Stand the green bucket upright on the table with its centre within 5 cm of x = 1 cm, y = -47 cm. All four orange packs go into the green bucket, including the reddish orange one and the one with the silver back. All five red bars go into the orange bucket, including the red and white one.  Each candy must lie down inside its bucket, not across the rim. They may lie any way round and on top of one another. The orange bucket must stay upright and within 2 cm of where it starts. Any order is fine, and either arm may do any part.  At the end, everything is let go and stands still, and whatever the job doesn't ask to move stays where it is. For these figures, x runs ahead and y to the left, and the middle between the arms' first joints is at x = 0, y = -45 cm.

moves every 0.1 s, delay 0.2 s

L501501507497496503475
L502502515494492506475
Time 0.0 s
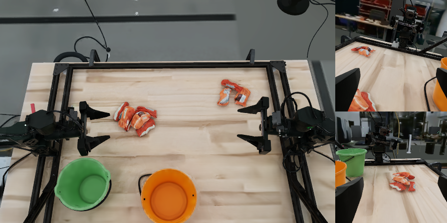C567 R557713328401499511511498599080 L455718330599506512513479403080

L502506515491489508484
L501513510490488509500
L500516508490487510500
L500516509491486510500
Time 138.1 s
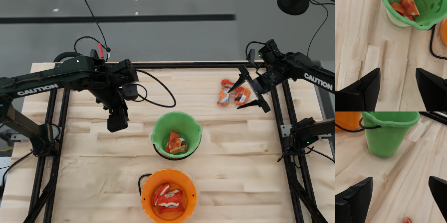C567 R559726354420551467452479585059 L466710336529595491517486402036

R502520516508486487500
R502520516508487487500
R502520517508487487500
R502520516508487487500
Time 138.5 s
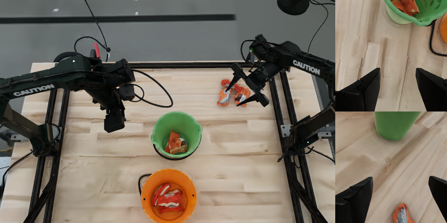C567 R560733361435565461436480574059 L466710335529595491517486402036

R502520516508487487500
R502519516508487487500
R502519517508487487500
R503520517508486487500
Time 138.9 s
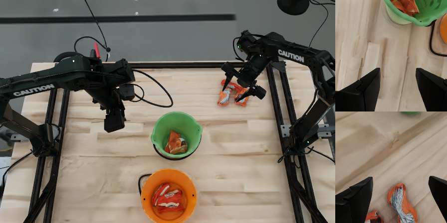C567 R560741367455580459420485559059 L466710335530595491517486402036

R503519516507487488500
R502517514507489489500
R501512510505492492500
R501509509503494495500
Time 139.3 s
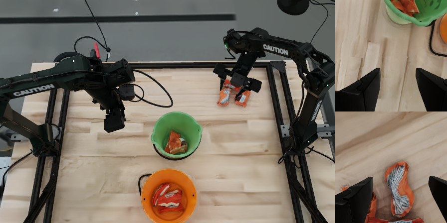C567 R561748374476589462409494542059 L466710335530595491517486402036

R501508508502496496500
R501508507502496497500
R501506505502497497500
R501505504502498498500
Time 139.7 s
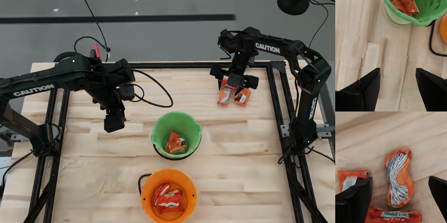C567 R562751377484592464407498536059 L466710335530595491517486402036

R500504504501498498500
R500504504501498498500
R500504503501498498500
R501504503501498498500
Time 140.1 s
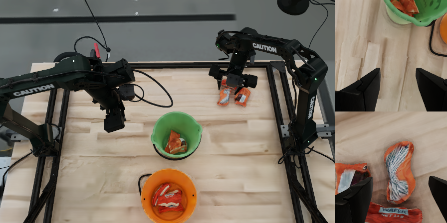C567 R562753379488593465406500533059 L466710335530595491517486402036

R500503502
hold
hold
hold
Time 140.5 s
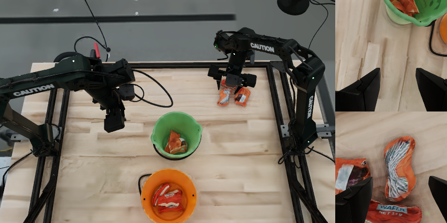C567 R562754379490593466405501531059 L466710335530595491517486402036

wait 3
R500502500
R500504498
R499505498
R499504499
R499504498
R500505498500501500500
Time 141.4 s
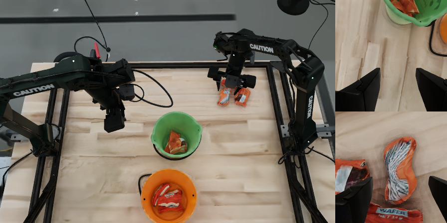C567 R562756379490594466405501531059 L466710335530595491517486402036

R499505498
R500505498
R500504498
R499505498
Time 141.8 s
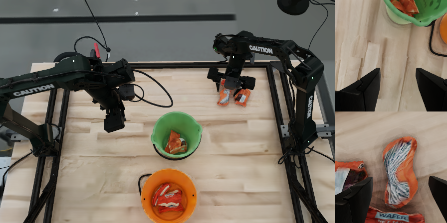C567 R561757379490594466405501532059 L466710335530595491517486402036

R499505498
R500505498
R500505499
R500505499
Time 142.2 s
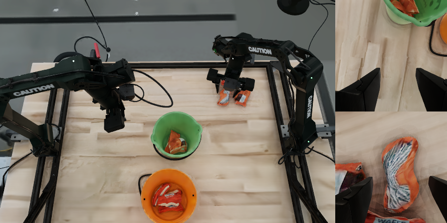C567 R561759378490594466405501532059 L466710335530595491517486402036

R499505499
R499505498500501500500
R499505499
R500505499
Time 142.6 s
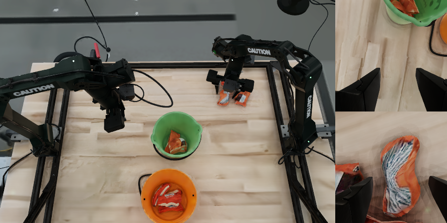C567 R561761377490594466405501532059 L466710335530595491517486402036

R500505500
R500505499
R500505499
R500500500
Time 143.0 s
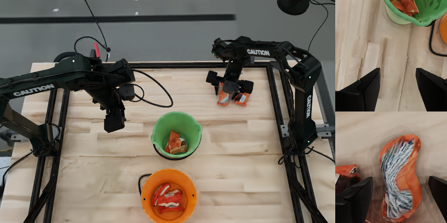C567 R561762377489594467406501533059 L466710335530595491517486402036

R500500500
hold
hold
hold
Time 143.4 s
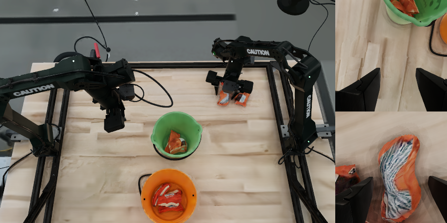C567 R561762377489593466406501533058 L466710335530595491517486402036

R501501500501500500460
R500501499500500500460
R501501499500500500460
R501501500500500500461
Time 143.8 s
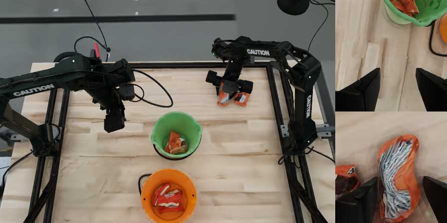C567 R560762378488594467406500533040 L466710335530595491517486402036

R501501499500500500461
R501501499500500500461
hold
hold
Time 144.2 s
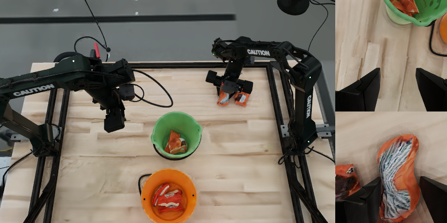C567 R560762378488594467406499533040 L466710335530595491517486402036

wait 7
R496479494501503498490
R491456489502506497490
R487443488504509497490
R487443488505511497490
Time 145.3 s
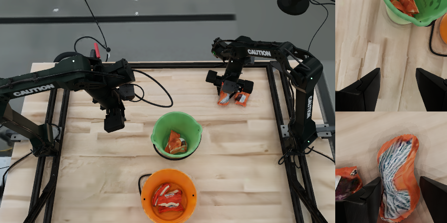C567 R559755376490595469407502536040 L466710335530595491517486402036

R487445487506511496490
R486445485506511496490
R480450479506511496490
R474455474505512497490
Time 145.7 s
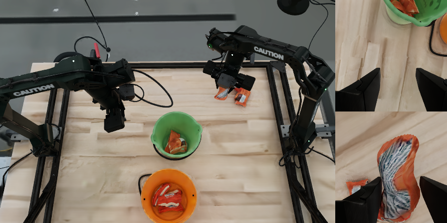C567 R553733370491597478413504550040 L466710335530595491517486402036

R483475482503507498490
R495492494
R501500501
hold
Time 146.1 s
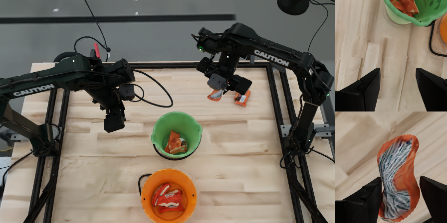C567 R547721363494598484419505558040 L466710335530595491517486402036

hold
hold
R489496490502503501490
R479493479504506501490
R474491474505508501490
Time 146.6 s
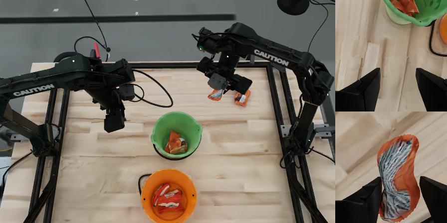C567 R546721362493599484419504559040 L466710335530595491517486402036

R485495485503505500490
R485495485503505501490
R480495480503506501490
R474492473503507501490
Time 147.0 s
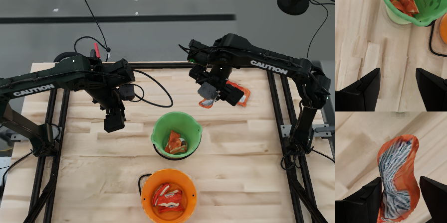C567 R538719355492599491424500565040 L466710335530595491517486402036

R485496484502505500490
R485497484502505501490
R479497480503506502490
R474497474503508502490
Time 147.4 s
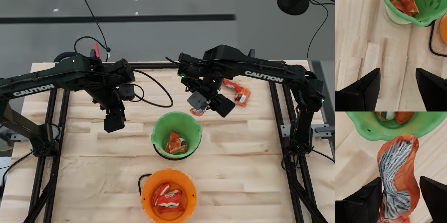C567 R530717346491599496430496571040 L466710335530595491517486402036

R485498485502505501490
R486508486501505499490
R482516483501506497490
R479520477502507496490
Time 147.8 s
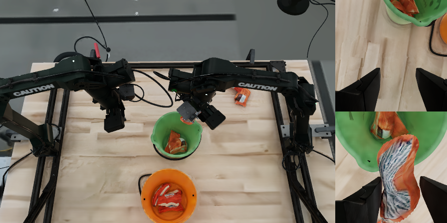C567 R523717338489599500435493576040 L466710335530595491517486402036

R483525482502508495490
R487529486502508494490
R489529489502507494490
R492519493502505496490
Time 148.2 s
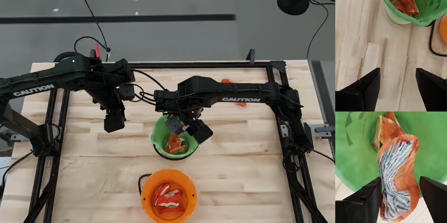C567 R516727330497600503444495582040 L466710335530595491517486402036

R494516495502503497490
R495516495501503497490
R496515496501503496490
R496512496501503497490
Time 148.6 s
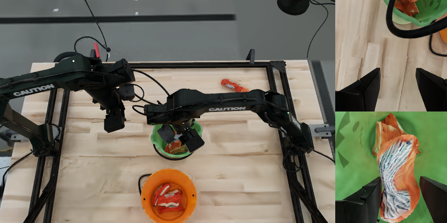C567 R513735328502600506448496585040 L466710335530595491517486402036

R497509498501502498490
R498507498501501498490
R499506498
R499505498501501498490
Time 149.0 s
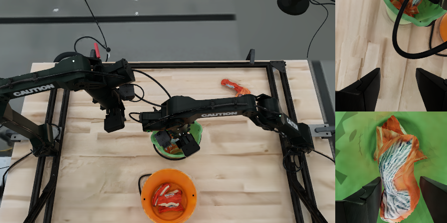C567 R512739326506600507450497587040 L466710335530595491517486402036

R498505499
R499504499500501499490
R499505499500501499490
R499504499
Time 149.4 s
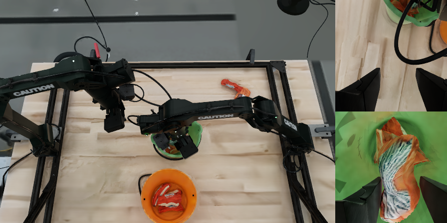C567 R511741326508599508451497587040 L466710335530595491517486402036

hold
hold
hold
hold
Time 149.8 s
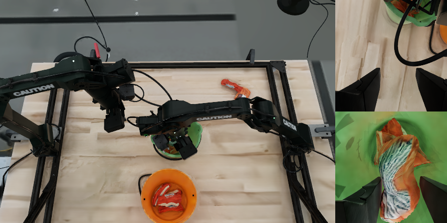C567 R511742325509599508452497588040 L466710335530595491517486402036

hold
R500500500500501500514
R500501500500501500511
R500500499500500500510
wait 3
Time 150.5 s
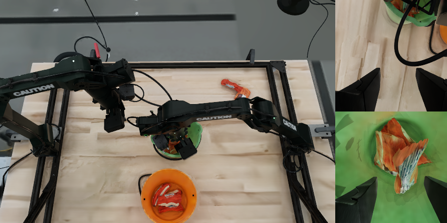C567 R511742325509599508452497588050 L466710335530595491517486402036

R500484501500498506500
R500468501500496512500
R508455507500492512500
R516451512501490508500
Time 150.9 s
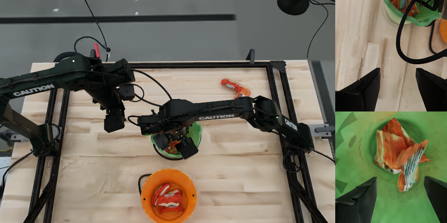C567 R511736326501600508451494587050 L466710335530595491517486402036

R523463517501491503500
R526477519501493501500
R527485519501493500500
R517490512501496500500
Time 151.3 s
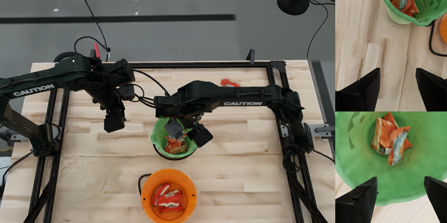C567 R519721332493599508441489580050 L466710335530595491517486402036

R518496513500496498500
R525499517500495496500
R531499522500493495500
R519499514500495497500
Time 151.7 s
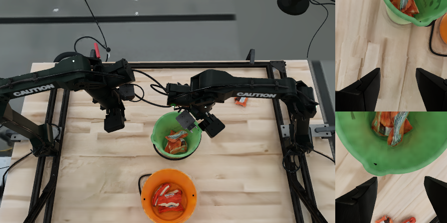C567 R528718338494600508436490576050 L466710335530595491517486402036

R519502514500496498500
R525505517499494497500
R531506522499493496500
R519503513500496498500
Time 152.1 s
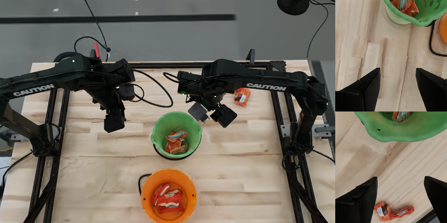C567 R537718345498600507430494571050 L466710335530595491517486402036

R518506512499496498500
R524511516498494496500
R529514521497493495500
R518509512498496497500
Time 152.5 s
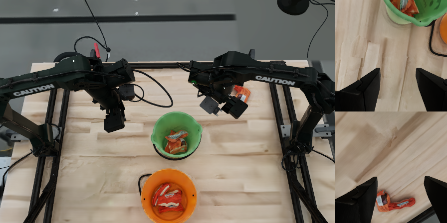C567 R546721352501600505424498565050 L466710335530595491517486402036

R516511511499496499500
R521517514499494500500
R525521519499493500500
R515514511500496500500
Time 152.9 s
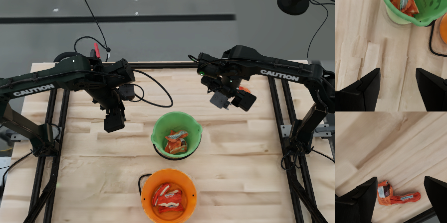C567 R554726357504600502420502560050 L466710335530595491517486402036

R514515510500496501500
R518521512499494501500
R523526516499493500500
R514516510499496500500
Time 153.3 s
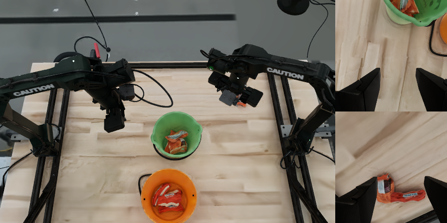C567 R562733363502600501416501554050 L466710335530595491517485402036

R513516509499496500500
R517521512499494501500
R521524515499493500500
R514516510500495500500
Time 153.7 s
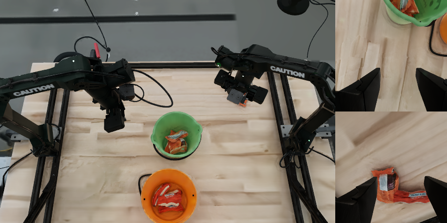C567 R569741367502600500412502547050 L466710335530595491517485402036

R511513507500497500500
R510513507499498500500
R510513508499498500500
R508511506500498500500
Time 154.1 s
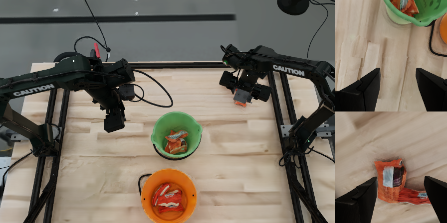C567 R574747371501600499410502543050 L466710335530595491517485402036

R507508505500498500500
R506506504
R505505503500499500500
R504505502
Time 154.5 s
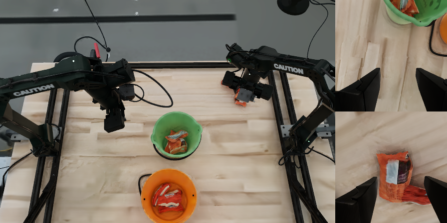C567 R577751373501600499408502540050 L466710335530595491517485402036

R503504502499499500500
R503504502
R503503502
R503503501500499500500
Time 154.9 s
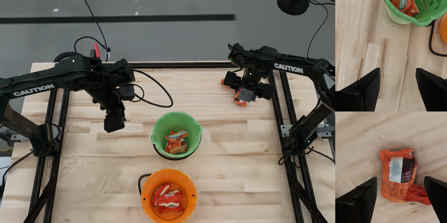C567 R578752374501600498408502539050 L466710335530595491517485402036

R502502500
hold
hold
hold
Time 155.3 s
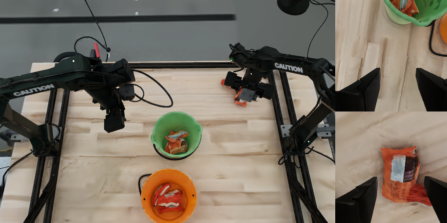C567 R579753374501600498408502538050 L466710335530595491517485402036

R500502500500501500516
R500504500500501500516
R500505499500501500510
R499505499
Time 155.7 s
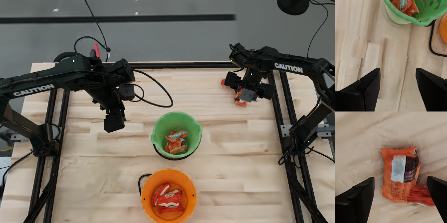C567 R579754374501600498408501539064 L466710335530595491517485402036

R499505499500502500500
R499505499
R500505499
R500505499
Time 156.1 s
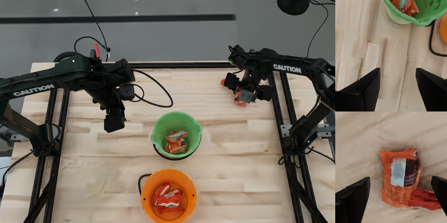C567 R578756374501600498409501541065 L466710335530595491517485402036

R499505499
R499505499
R500505499
R499505500
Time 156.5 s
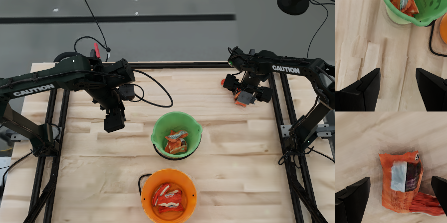C567 R578758374501600498409501541065 L466710335530595491517485402036

R500505500
R500505500
R500505499
R500505500
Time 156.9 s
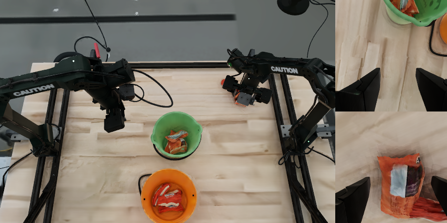C567 R578760373501600498409501541065 L466710335530595491517485402036

R500505500
R500505500
R500505500
R500505500
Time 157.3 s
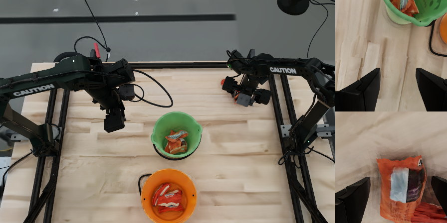C567 R578762373501600498409501541065 L466710335530595491517485402036

R500506500
R500500500
R500500500
R500500500
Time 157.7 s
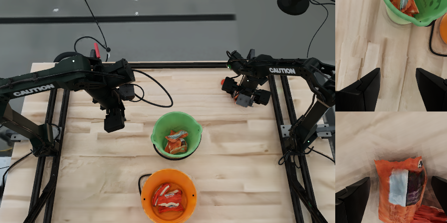C567 R578762374500600499409500541065 L466710335530595491517485402036

R500499500
hold
hold
R500500500501500501460
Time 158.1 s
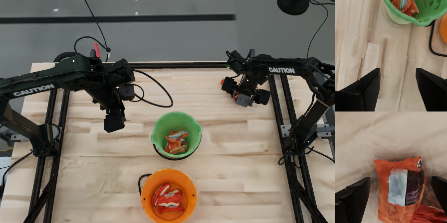C567 R578762374501600499409501541065 L466710335530595491517485402036

R500500500501500501460
R500500500500500500460
R500500500500500500460
R500499501500500500460
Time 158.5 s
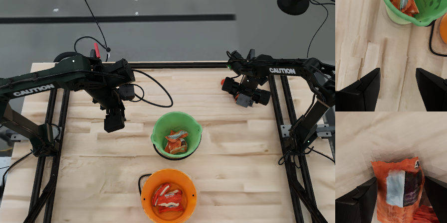C567 R578762374500600499409501541049 L466710335530595491517485402036

R500500500500500500460
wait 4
R505496492
R509493485
R505486483
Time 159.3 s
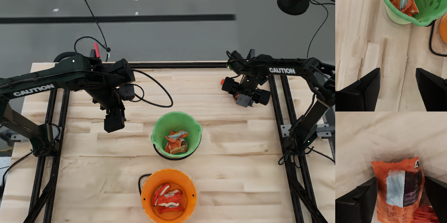C567 R578762373500600499409500541049 L466710335530595491517485402036

R501482484
R486469484500505500490
R475460483500510500490
R469455482500512500490
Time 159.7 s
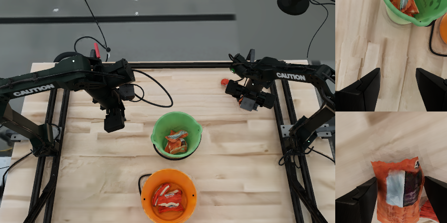C567 R578754366500600499409501542049 L466710335530595491517485402036

R471455481500513500490
R470455482500513500490
R470456482500513500490
R469457482500512501490
